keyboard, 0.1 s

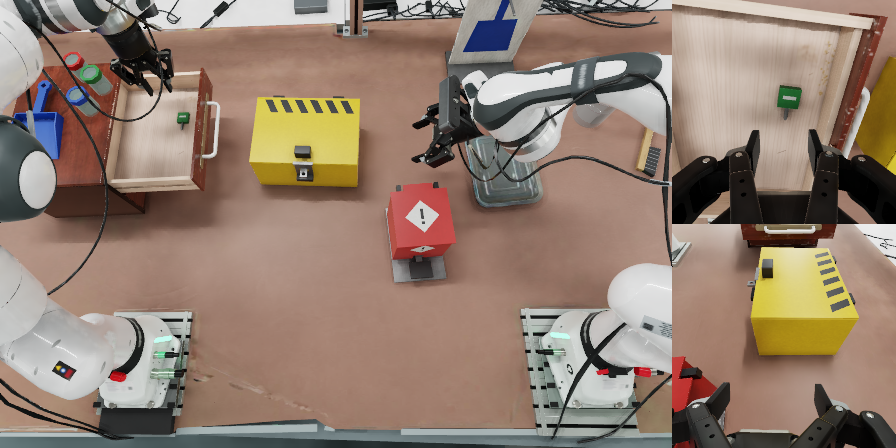R 149 867 496, -70 71 7, 9 0 100, 88. L -463 795 620, 7 98 -16, 99 -4 15, 45. Camera 1038, -4 95 32, 100 5 0

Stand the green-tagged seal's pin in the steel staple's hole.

R> x1 L> a2 f1 w1
